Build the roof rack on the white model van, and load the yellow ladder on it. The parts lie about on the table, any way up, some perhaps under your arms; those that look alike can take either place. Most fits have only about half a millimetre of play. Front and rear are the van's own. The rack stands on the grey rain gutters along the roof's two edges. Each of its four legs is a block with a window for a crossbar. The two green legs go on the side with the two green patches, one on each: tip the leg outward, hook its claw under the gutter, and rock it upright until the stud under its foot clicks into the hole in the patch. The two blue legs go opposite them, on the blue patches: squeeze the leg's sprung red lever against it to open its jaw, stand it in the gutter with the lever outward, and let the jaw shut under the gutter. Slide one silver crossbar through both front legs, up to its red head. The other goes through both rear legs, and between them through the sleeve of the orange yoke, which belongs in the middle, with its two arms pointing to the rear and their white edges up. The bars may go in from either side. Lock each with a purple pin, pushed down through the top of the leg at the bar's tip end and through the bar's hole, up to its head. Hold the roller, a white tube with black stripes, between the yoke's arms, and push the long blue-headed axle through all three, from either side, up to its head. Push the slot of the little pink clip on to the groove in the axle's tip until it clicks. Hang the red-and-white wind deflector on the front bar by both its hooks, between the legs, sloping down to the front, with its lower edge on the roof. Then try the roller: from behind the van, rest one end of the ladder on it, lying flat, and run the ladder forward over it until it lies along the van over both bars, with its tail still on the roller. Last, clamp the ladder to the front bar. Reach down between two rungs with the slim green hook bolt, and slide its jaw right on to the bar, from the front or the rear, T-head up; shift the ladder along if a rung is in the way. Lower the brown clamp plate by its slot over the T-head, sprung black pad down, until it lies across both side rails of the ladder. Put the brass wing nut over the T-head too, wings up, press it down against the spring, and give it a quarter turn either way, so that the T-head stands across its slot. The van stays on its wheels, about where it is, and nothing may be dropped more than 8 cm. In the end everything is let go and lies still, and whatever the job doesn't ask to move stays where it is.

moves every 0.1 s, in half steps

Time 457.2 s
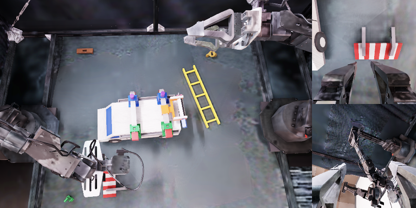C571 R517591317400501506503592539067 L460690261515599501491500600025

R484424430503500521500
R483440428500498518500
R487458453501498513500
R485478451501498506500
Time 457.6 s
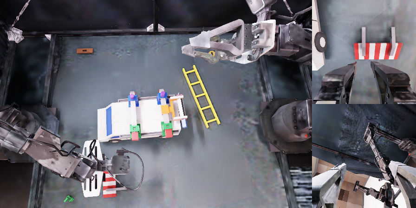C571 R515583306400492505494592538067 L460690261515599501491500600025

R481492442499498504500
R475500418498494501500
R479498441
R480510448501496496500
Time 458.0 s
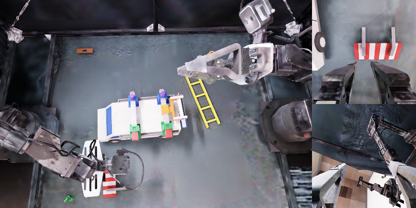C571 R513584295400492502493593535067 L460690261515599501491500600025

R476520447501498494500
R475530428500496492500
R480520446501496494500
R481526450502498492500
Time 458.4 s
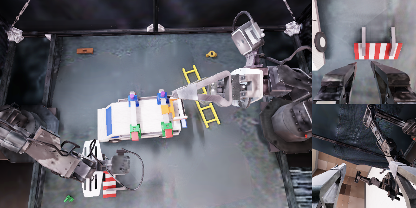C571 R510589286400497500497594534067 L460690261515599501491500600025

R479536452504500491500
R476546437505498489500
R483532451506498491500
R484538457506498491500
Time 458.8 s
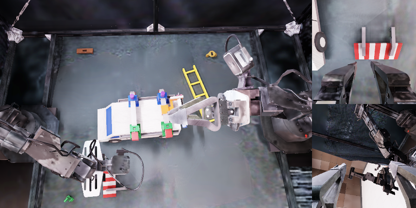C571 R507597278400503500503594535067 L460690261515599501491500600025

R482546456507500489500
R480560446510500486500
R486542457509500490500
R487544462509500490500
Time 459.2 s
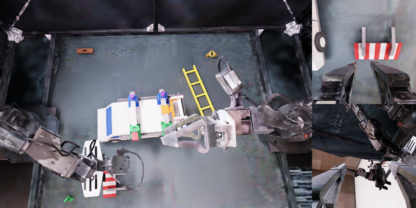C571 R505606271401511500510592537067 L460690261515599501491500600025

R485552461511502488500
R483564453512500486500
R487544462511500490500
R490544467511502490500
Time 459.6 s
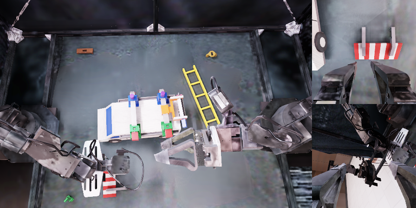C571 R503617266402519502519589541067 L460690261515599501491500600025

R488550464513502489500
R486562455515502487500
R488538464512500493500
R489538469512502493500
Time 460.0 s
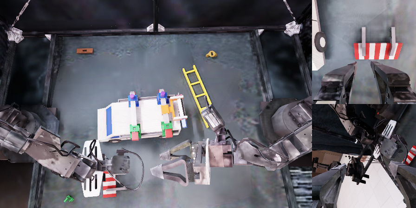C571 R502628260404527506527585546067 L460690261515599501491500600025

R487548468515504491500
R489560462517504490500
R491540469512502493500
R491540471512502493500
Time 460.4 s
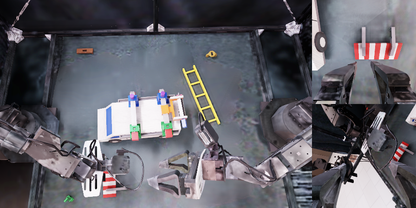C571 R501639256407534511535579550067 L460690261515599501491500600025

R488546472514504493500
R488560464519504490500
R491538471514502495500
R490538473514502495500
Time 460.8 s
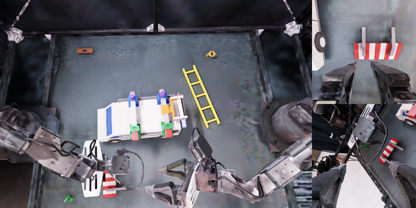C571 R500649253409539516541573555067 L460690261515599501491500600025

R489548470516504494500
R490562467519504490500
R492538473514502495500
R492538475514504495500
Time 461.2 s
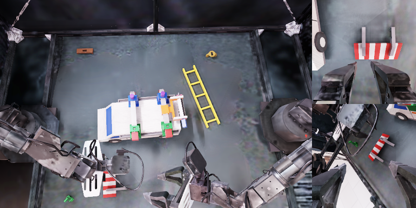C571 R499661249413544523548564560067 L460690261515599501491500600025

R487546476516506496500
R489558470518506494500
R490538475515502498500
R489528477513502499500
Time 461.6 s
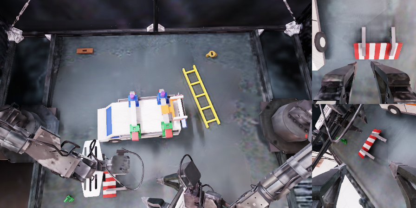C571 R498672246417546530554556563067 L460690261515599501491500600025

R488524483511502499500
R488522481508502500500
R490516483508500500500
R490508481506500501500
